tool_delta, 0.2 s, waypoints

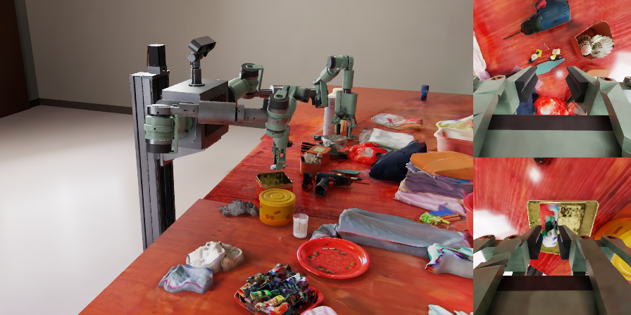R 173 721 1894, -5 98 19, 22 20 -96, 22. L 496 659 2135, -1 100 0, -79 0 61, 43. Base. Camera 874, 0 34 94, 100 0 0

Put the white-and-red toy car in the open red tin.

R493511560498502503478 L500500500500500500501
